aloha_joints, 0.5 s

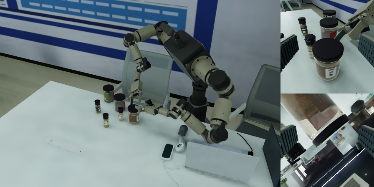R joints 20 93 131 87 134 42 3, 415 46 117, 38 86 -34, -57 51 65, 75. L joints 4 50 124 108 85 55 25, 421 166 193, 32 -90 -29, -94 -34 0, 75. Camera 927 1531 1276, -29 -77 -56, -94 35 0
[0.068, 0.868, 2.168, 1.877, 1.475, 0.963, 0.433, 0.99, 0.343, 1.627, 2.285, 1.521, 2.344, 0.727, 0.057, 0.99]

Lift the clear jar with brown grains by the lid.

[0.068, 0.868, 2.168, 1.877, 1.475, 0.963, 0.433, 1.00, 0.385, 1.710, 2.161, 1.457, 2.326, 0.783, -0.137, 1.00]
